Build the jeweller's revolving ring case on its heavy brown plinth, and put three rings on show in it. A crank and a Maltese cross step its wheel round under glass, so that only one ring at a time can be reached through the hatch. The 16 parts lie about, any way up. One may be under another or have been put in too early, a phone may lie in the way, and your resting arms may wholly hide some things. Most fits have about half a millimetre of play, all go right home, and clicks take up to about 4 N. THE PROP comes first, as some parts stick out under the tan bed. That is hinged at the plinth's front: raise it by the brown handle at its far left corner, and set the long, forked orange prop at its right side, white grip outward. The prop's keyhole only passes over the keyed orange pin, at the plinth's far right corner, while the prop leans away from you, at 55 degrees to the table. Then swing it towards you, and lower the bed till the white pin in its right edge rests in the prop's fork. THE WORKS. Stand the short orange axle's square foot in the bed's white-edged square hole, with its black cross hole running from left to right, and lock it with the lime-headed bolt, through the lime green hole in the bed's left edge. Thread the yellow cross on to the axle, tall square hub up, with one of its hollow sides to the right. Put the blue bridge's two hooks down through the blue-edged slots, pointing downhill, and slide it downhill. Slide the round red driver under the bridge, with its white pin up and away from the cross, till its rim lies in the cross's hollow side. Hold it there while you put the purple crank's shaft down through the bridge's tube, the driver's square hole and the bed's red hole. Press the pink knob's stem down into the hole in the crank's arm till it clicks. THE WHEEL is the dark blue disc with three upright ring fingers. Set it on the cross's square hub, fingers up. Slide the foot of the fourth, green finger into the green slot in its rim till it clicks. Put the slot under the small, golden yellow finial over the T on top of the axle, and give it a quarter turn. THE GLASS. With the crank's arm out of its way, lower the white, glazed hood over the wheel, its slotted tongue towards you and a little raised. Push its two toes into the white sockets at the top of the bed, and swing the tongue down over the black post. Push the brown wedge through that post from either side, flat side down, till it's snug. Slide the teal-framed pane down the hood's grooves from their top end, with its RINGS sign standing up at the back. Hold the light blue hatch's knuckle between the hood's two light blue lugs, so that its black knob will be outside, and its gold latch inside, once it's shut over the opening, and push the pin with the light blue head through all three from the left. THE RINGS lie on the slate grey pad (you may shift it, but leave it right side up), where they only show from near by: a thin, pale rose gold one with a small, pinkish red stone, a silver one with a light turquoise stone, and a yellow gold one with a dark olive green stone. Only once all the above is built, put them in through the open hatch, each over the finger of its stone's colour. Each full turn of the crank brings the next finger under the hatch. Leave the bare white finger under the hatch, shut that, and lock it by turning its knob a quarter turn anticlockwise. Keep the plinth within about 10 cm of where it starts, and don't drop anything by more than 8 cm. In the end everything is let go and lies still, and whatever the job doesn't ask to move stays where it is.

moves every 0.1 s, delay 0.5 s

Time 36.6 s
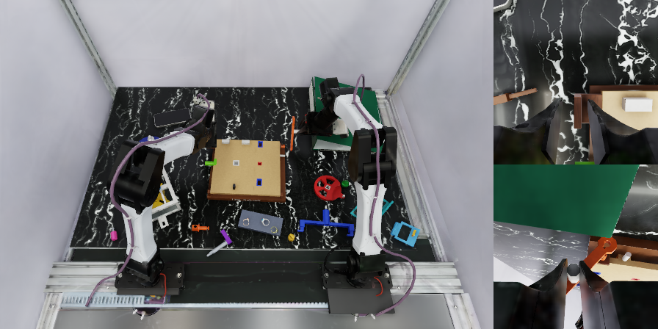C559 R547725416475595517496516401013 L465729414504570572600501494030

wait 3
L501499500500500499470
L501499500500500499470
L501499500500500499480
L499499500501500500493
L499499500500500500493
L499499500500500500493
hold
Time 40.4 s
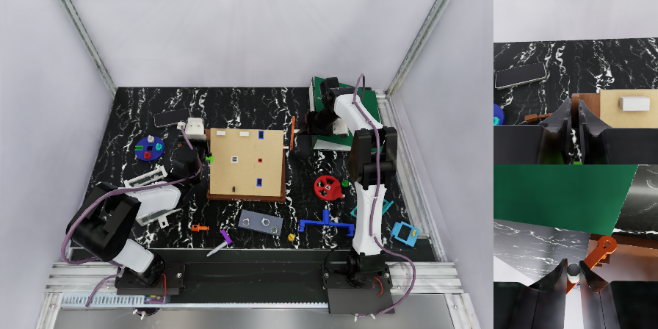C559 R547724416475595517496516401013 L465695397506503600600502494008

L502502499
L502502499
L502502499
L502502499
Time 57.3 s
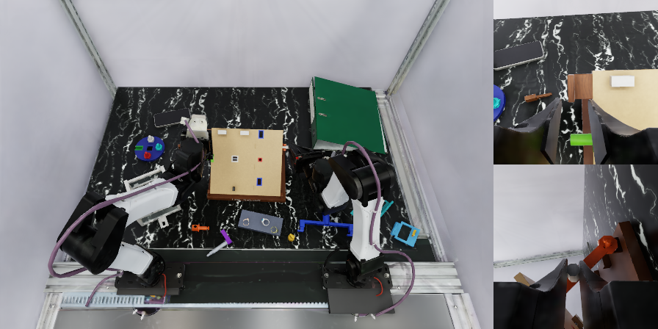C559 R538722400479515597497599484013 L466697394506519598600503494031

L501502500
L501502500
L501502500
L501502500
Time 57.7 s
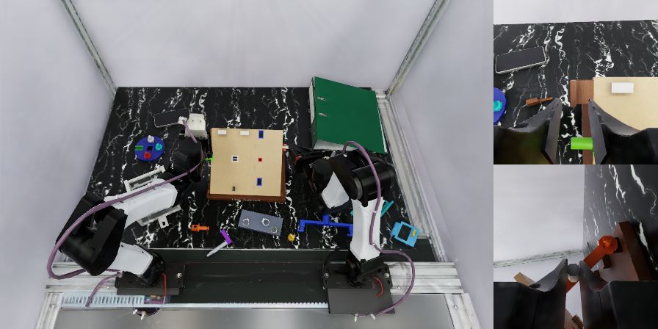C559 R538722400479515597497599484013 L466695394505516599600502495031

L502502500
L501502500
L501502500
L500502500
R499501500500500500514 L500502496497504507500
R497501501500499500514 L500502492494508513500
R497501501500500500513 L499503490492511518500
R500496501 L499500490492514520500
R505494495 L498500493492515521516
R509494490 L497501496492516522516
R510493480 L495502498492517521512
R511491472 L495503497492518521500
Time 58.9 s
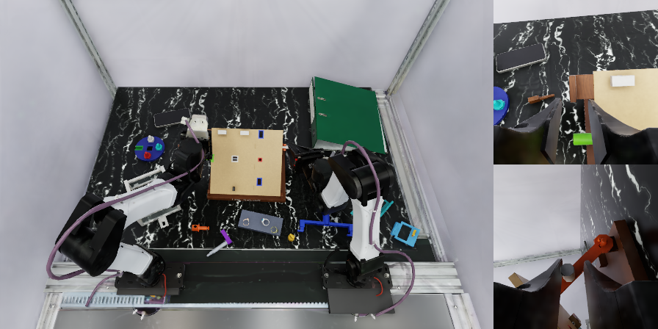C559 R537724400477517596498598483025 L466697393507520598599508491031

R516483469498503501500 L495502497492519520500
R521478471494503501500 L496502497493520519500
R520472469491500498500 L497501497493521517500
R516455471494497496500 L497501497493521516500
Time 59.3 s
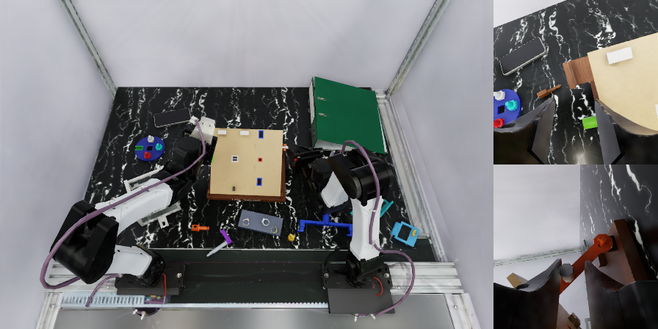C559 R537724400476517596498598483026 L466699390516531594593526475046

R515464477496499496500 L499499498495517512500
R510481474495495491500 L500499498496518511500
R503499472494492486500 L500503497495519511500
R499504470495488482519 L498504497494522512500
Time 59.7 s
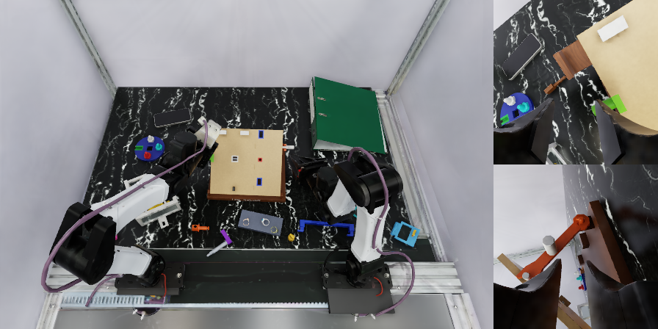C559 R539726389474527593501596472026 L464703388525544586581540457047

R496492471502486482519 L499505497494524512500
R492486475506484482514 L501507496494527511500
R489485479509483482500 L502510494493528509500
R487482483511482483500 L503510493493529507500
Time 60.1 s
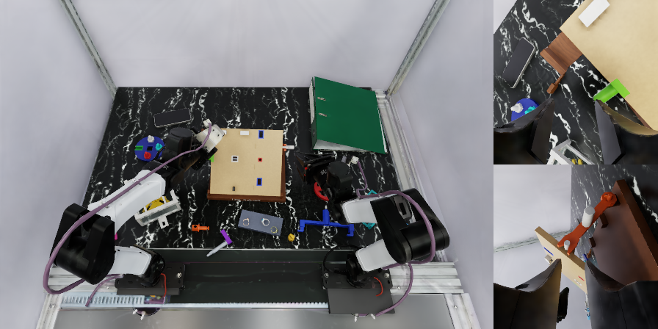C559 R540714382469531590508595469026 L463705387532553578567546441047

R486476487514481484500 L505509493494530505500
R486473491517481486500 L508508493496531502500
R485472492519481486500 L510508492496532500500
R485472494520481487500 L512507492498532497500
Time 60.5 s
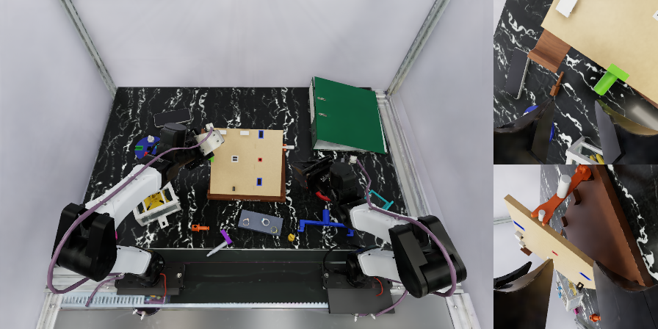C559 R539716372461543581529590466045 L461706385541561568548549427047

R484471495521481488500 L514506493499531495500
R484469497523481489500 L516506493500528493500
R483469498524481490500 L518507493500525492500
R482469499525481491500 L515503495500518493500
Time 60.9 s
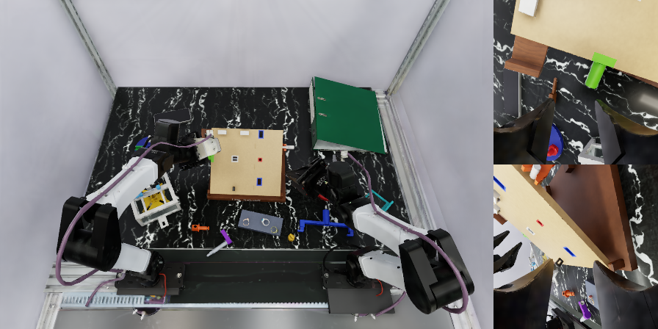C559 R535715365451548573550584478045 L461710384553567553524547415047

R482469500525482492500 L510499496500512494500
R481468502526482493500 L506495498500507495500
R480469503526482493500 L504494499499504496500
R479470504527482494500 L503495499499502497500
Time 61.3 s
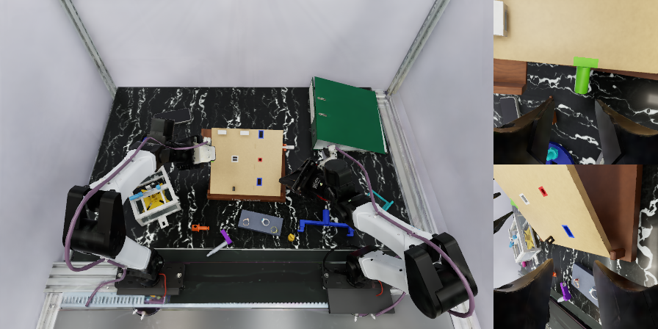C559 R530714360441549565563578498045 L462713383565566536502546411047

R478472505527481495500 L502496499498501497500
R477475505527481496500 L501498499498501497500
R475474506527481497500 L500499499498500498500
R472473507529482498500
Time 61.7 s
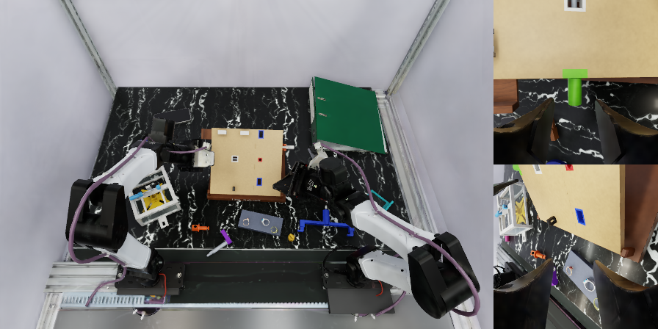C559 R525712356433547557568569523045 L464714382571564529494548412047

R470472508530482500500
R468472509531482502500
R466472510531482503500
R463472510532481505500
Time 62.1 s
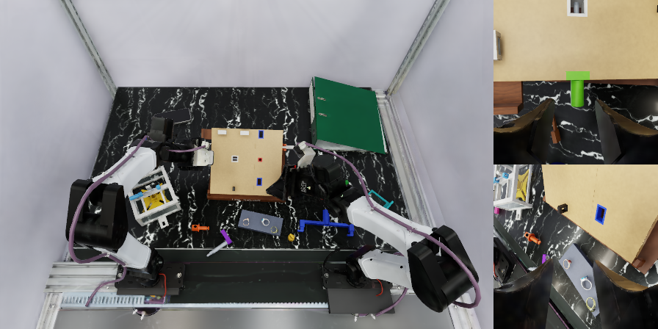C559 R520711353425546547566559548045 L465713382573562528493548412047

R461472510532481506500
R458475508532481508500
R456477507531481509500
R453481504531481511500
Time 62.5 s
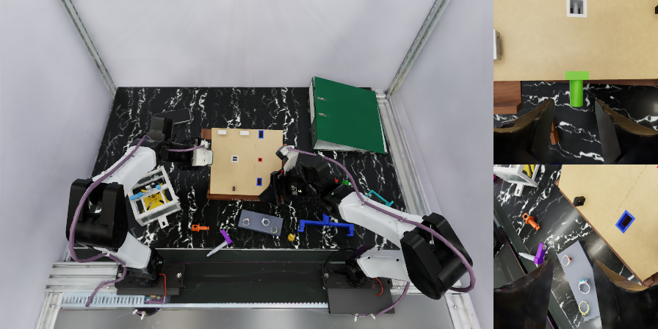C559 R513712350419546535556546569045 L465713382573562528494547412047

R452484502530481513500
R461479506526487514500
R462481504524489515500
R462481502523489516500
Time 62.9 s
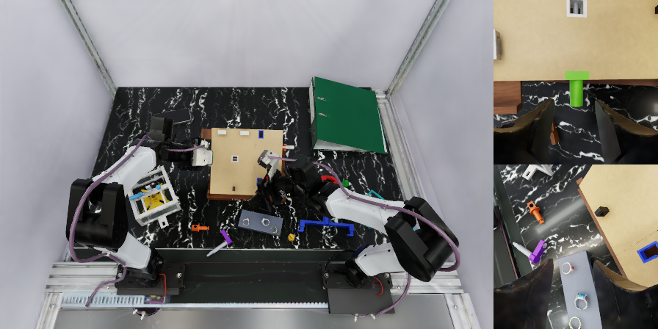C559 R503715348413544523539532586045 L465713382573562528494547412047

R459485499522489516500
R462491494519489516500
R466489495517491516500
R470484498516494517500
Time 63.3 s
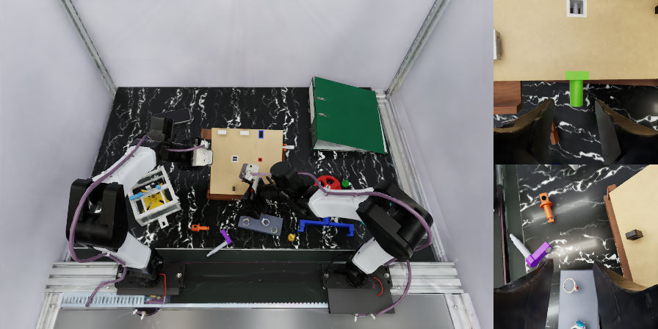C559 R493721343409541509519520596045 L465713382573562528494547412047

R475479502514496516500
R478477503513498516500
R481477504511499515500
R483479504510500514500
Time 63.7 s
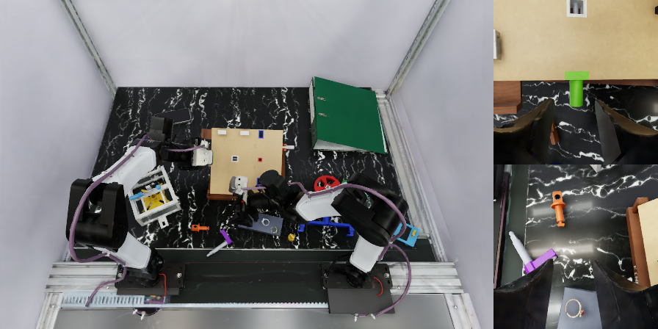C559 R486729339408538499504513599045 L465713382573562528494547412047

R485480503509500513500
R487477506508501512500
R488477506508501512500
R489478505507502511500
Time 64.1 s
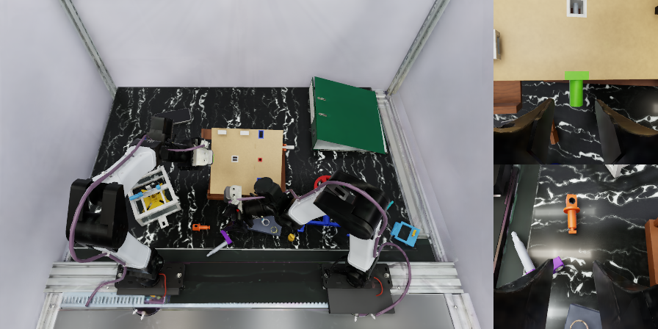C559 R481732335406535494496508600045 L465713382573562528494546412047

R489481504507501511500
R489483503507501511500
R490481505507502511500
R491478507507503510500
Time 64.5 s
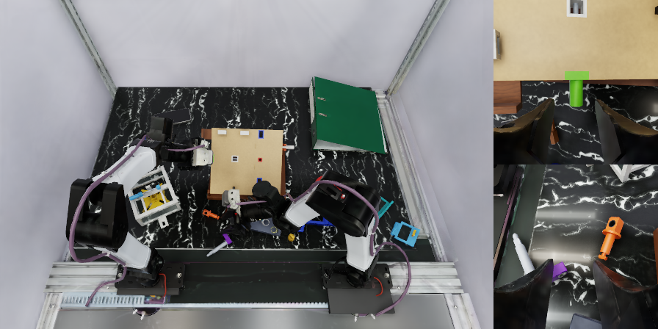C559 R480734334406533491493506600045 L465713382573562528494546412047

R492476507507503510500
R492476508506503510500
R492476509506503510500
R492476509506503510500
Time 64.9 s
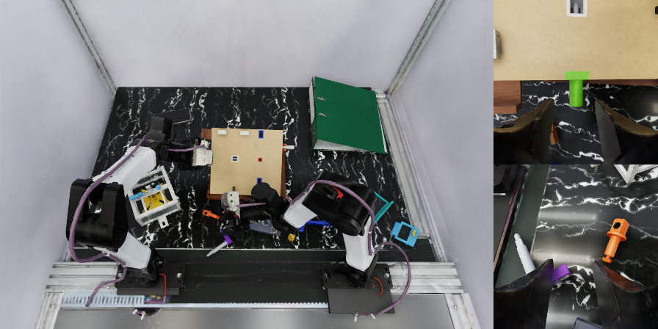C559 R479736332406532490491506599045 L465713382573562528494546412047

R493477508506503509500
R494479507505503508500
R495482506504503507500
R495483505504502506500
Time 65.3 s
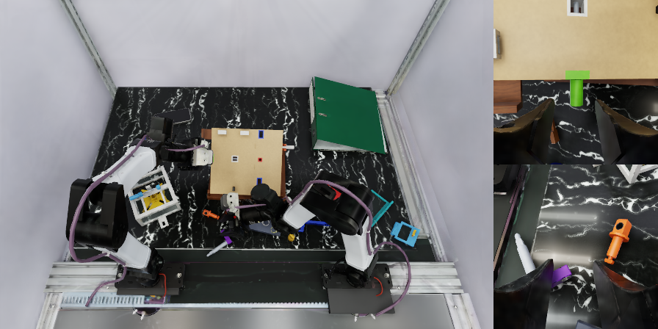C559 R478736332406531489490505599045 L465713382573562528494547412047

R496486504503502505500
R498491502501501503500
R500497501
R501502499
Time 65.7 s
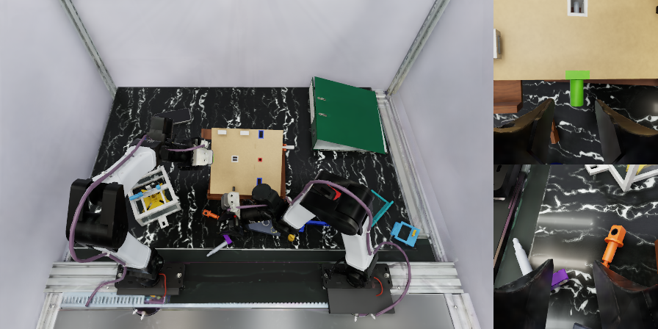C559 R478734333404528491491502600045 L465713382573562528494547412047

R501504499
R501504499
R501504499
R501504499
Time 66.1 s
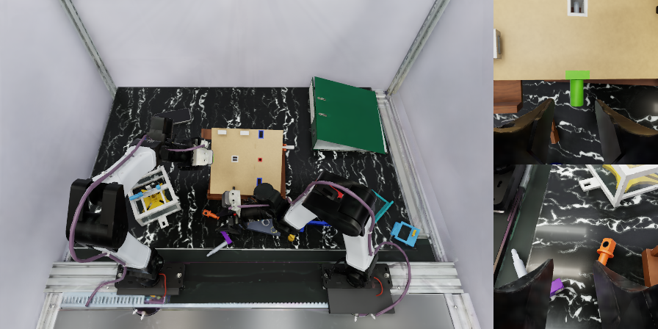C559 R476729334403522493493498600045 L465713382573562528494547412047

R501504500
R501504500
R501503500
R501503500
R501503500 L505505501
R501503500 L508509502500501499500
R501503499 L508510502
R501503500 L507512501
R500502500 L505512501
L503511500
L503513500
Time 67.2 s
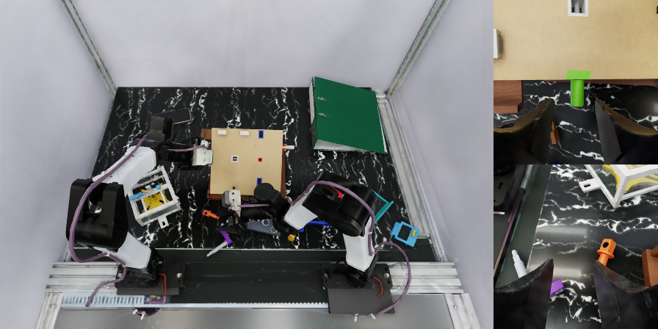C559 R476729334403522493493498600045 L465713382573562528494547412047

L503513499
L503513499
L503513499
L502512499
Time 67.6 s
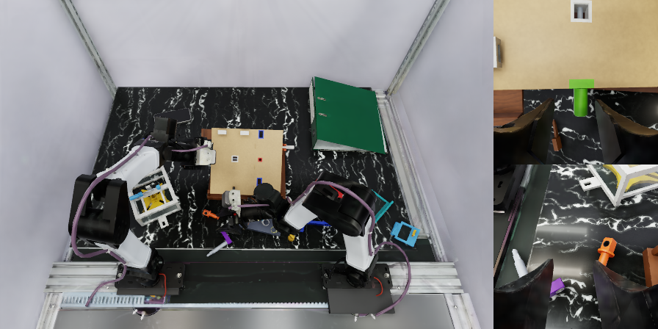C559 R476730334403523493493499600045 L467715384574561528494548413047

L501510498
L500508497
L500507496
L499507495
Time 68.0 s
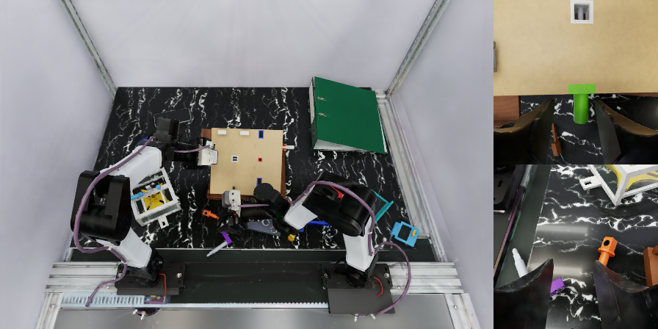C559 R476730334403523493493499600045 L468717385574561528494548413047

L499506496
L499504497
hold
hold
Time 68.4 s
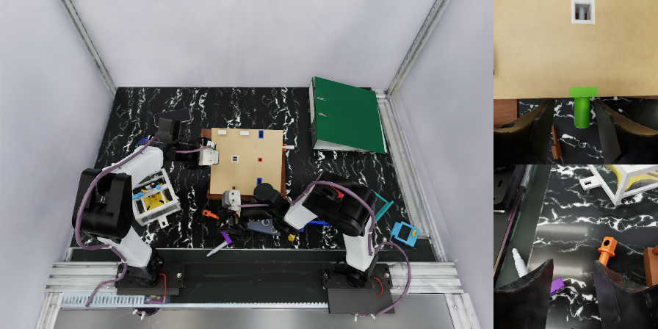C559 R476730334403523493493499600045 L469718386574561528494548413047

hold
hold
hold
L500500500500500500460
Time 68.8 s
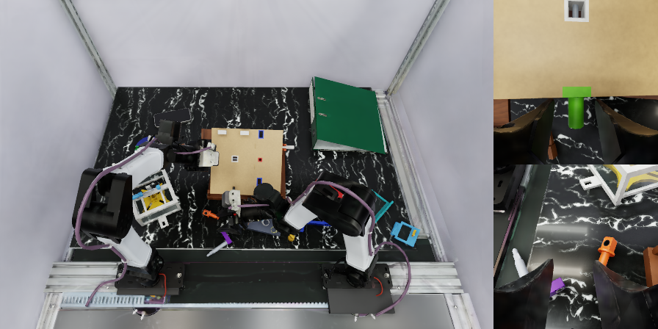C559 R476730334403523493493499600045 L469719384574562528494547412047

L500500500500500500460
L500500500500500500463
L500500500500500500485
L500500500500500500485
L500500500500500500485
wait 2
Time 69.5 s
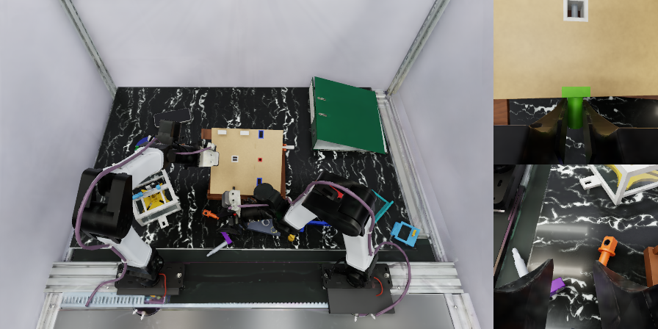C559 R476730334403523493493499600045 L469719384574562528494547412015

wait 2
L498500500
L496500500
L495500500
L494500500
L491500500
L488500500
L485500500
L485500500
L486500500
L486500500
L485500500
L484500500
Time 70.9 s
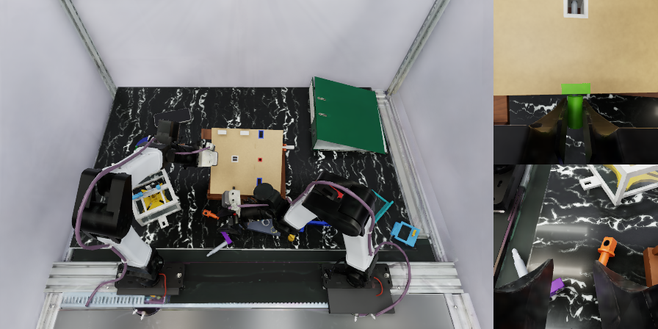C559 R476730334403523493493499600045 L467719384574561528494547412015

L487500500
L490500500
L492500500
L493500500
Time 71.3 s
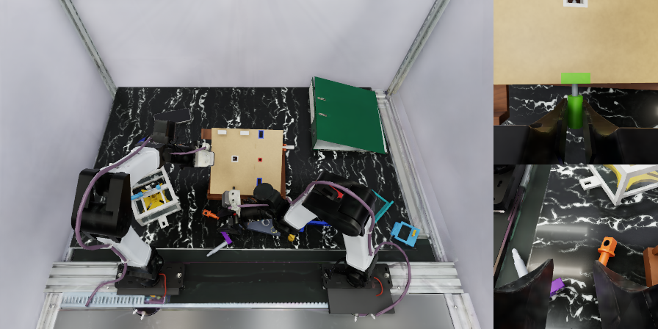C559 R476730334403523493493499600045 L465719385574561528494547412015

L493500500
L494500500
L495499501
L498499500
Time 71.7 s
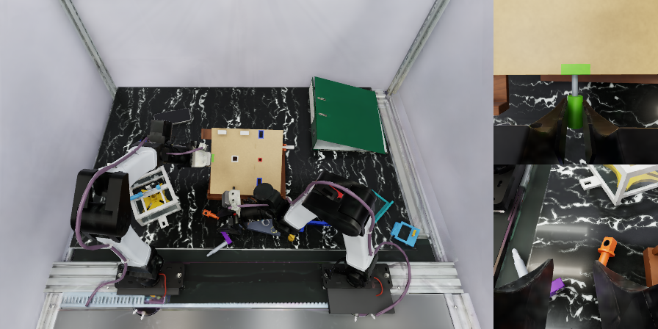C559 R476730334403523493493499600045 L463720385575560528494548412015

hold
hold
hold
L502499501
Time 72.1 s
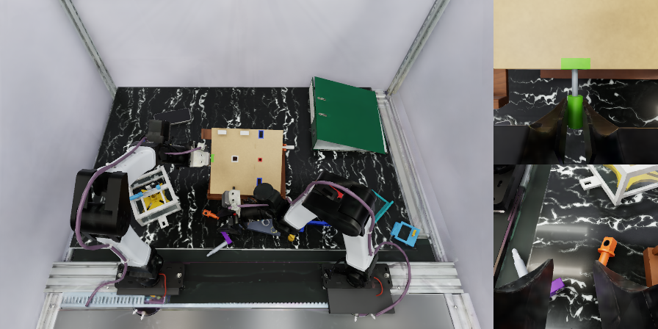C559 R476730334403523493493499600045 L462719385574561528494547412015

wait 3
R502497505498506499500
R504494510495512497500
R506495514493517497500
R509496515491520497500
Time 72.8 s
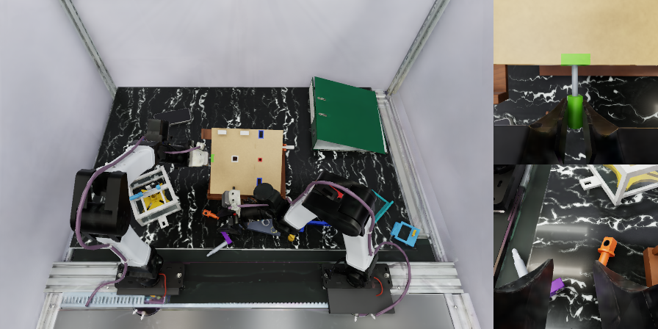C559 R476730334403523493493499600045 L461719385574561528494547412015

R509497514492520498500
R510502512492518498500
R509503510493516499500
R508501507495512500500
R506501506496511500500
R503500505496509501500
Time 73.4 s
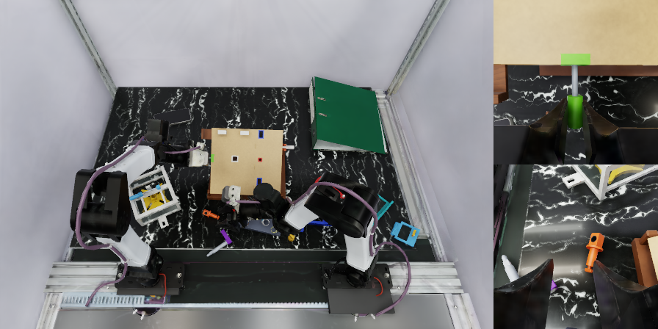C559 R477730338403526505507504600045 L461719385574562528494547412015

R501501506497509501500
R501501505497508501500
R501501504498506501500
R501500502499504502500
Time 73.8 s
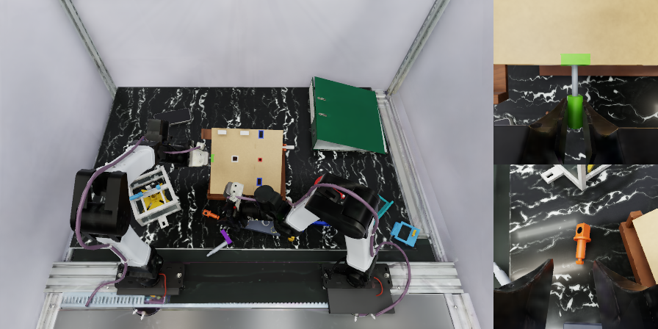C559 R479732341406529517520509597045 L461719385574562528494547412015

R500498501
R500497500
R500497500
R501498499
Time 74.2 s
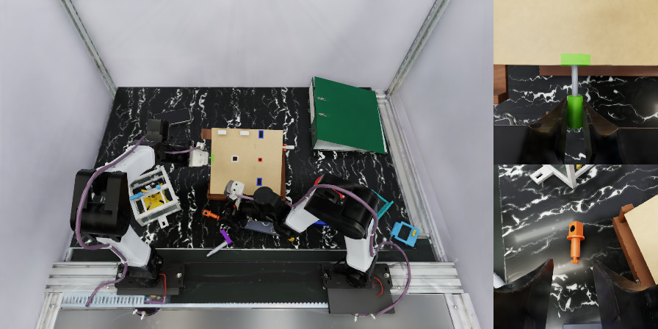C559 R479732342407530523528512595045 L461719385574562528494547412015

hold
R502501499
R501501499
hold
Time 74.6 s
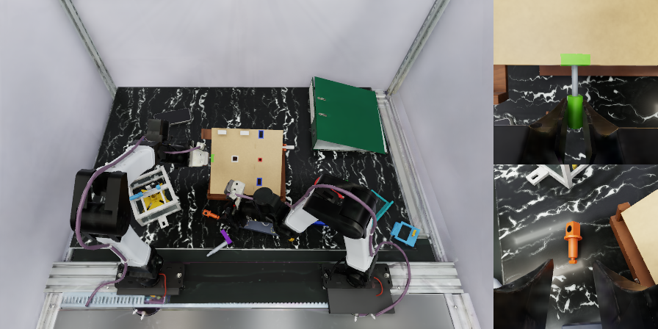C559 R479733343408529525530512595045 L461719385574562528494547412015

hold
R495504500500500499482
R491507501500500499482
R489508502500500499487
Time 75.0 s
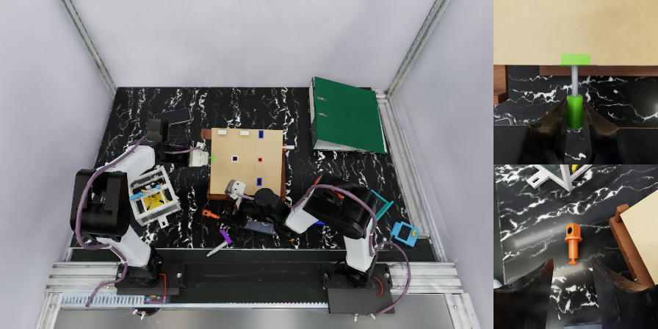C559 R479732343408528526530513595045 L461719385574562528494547412015

R487506504
R487500506
R486498506
R488497506
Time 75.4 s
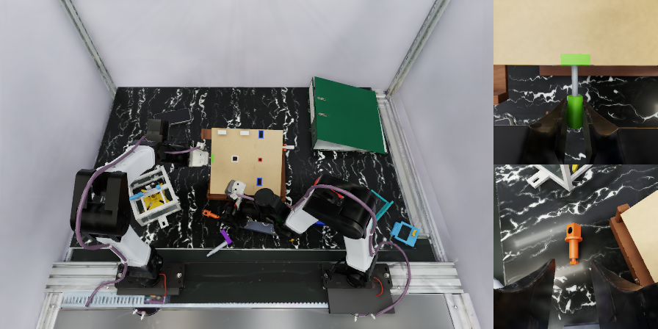C559 R479733342408529526530513595034 L461719385574562528494547412015

R488497506
R488497506
R489497505
R490496504
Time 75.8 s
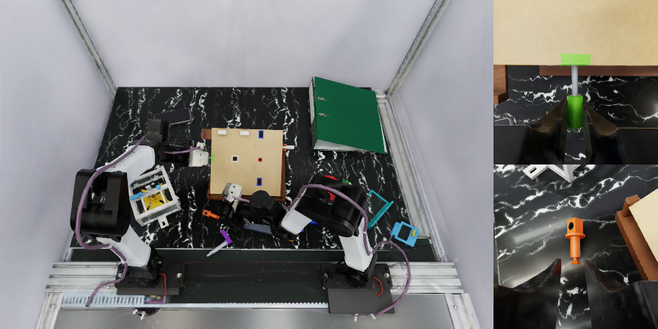C559 R477737342408531525530513594027 L461719385574562528494547412015

R493495504
R493494504
R493493504
R494494504
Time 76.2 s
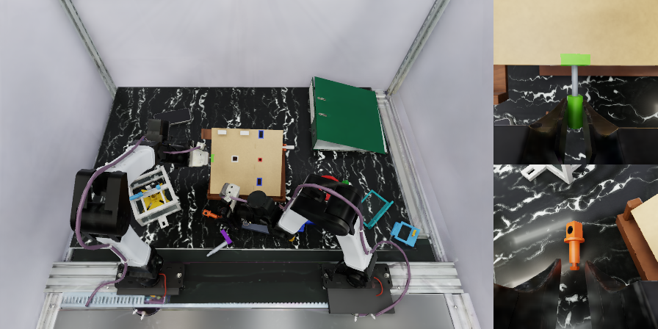C559 R475738342408531525530513594027 L461719385574562528494547412015

R495495504
R497498502
hold
hold
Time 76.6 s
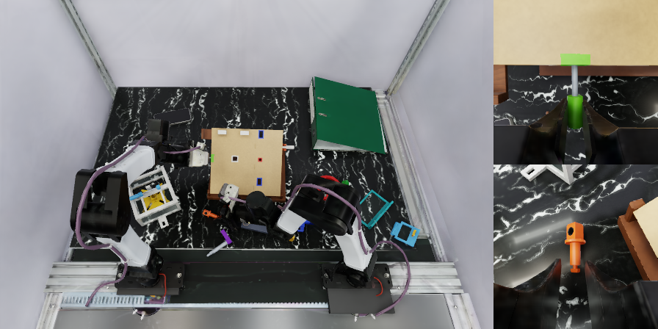C559 R474738342408531525530513594027 L461719385574562528494547412015

hold
hold
R498501501
R496503501
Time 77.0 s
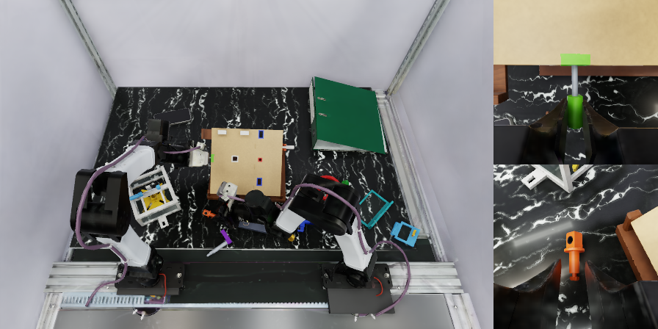C559 R473737343408529526530512595027 L461719385574562528494547412015

R494505502500501500500
R494506501
R494505500
R496502500
R498500501
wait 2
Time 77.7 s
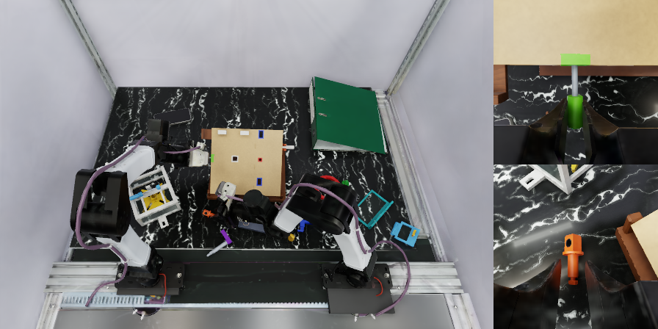C559 R472738344408529526530512594027 L461719385574562528494547412015

R500500500500500500473
R500500500500500500473
R500501500500500500483
R500500500500500500490
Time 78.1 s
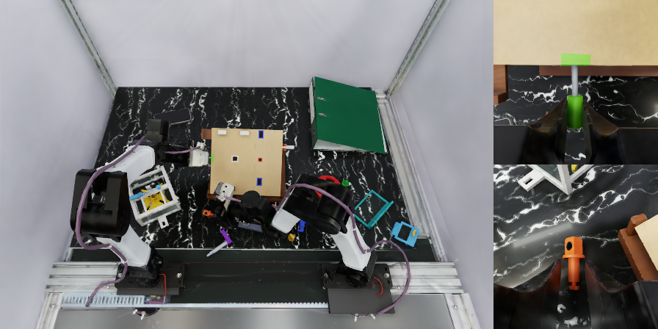C559 R470739344408529526531512594027 L461719385574562528494547412015

R500500500500500500490
R500500500500500500490
R500496500
R500491500
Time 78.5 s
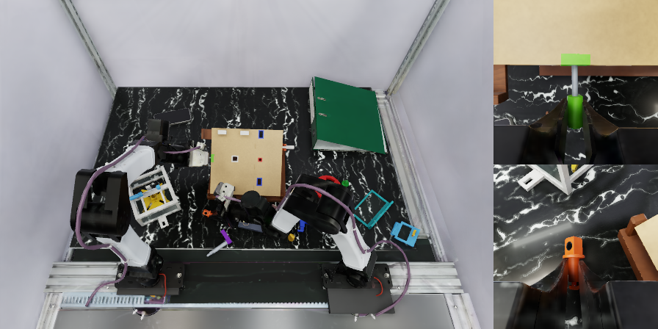C559 R470739344408529526531512594011 L461719385574562528494547412015

R500478500
R501466500
R501467500
R500472500
R500486500
R503499498498500497490
R502498499
R500493500
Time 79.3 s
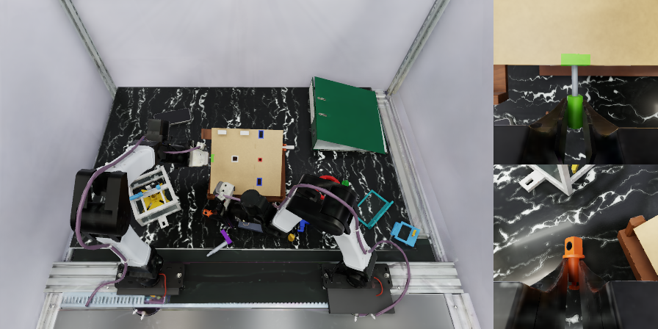C559 R470736344408529526531512594011 L461719385574562528494547412015

R498491501
R498493501
R498496501
R499498501
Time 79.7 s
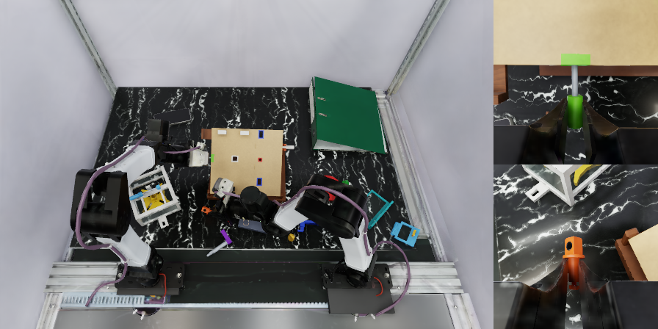C559 R471732344408530526531513594011 L461719385574562528494547412015

hold
R499498500
hold
hold
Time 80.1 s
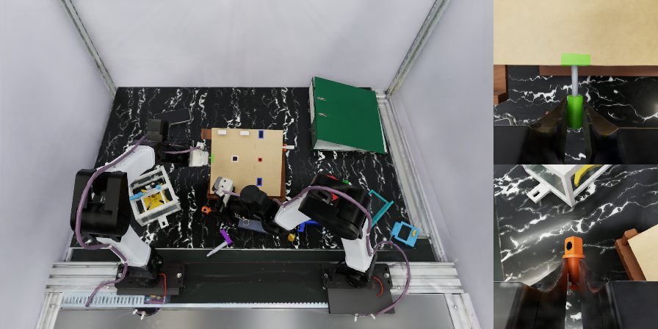C559 R471731344408531526531513594011 L461719385574562528494547412015

hold
R503487511494504498490
R507475522488508496490
R514466528482511494490
R524466534478514493490
R534483528473515490490
R540500519469514487490
R542511511467513486490
R544510508468514488490
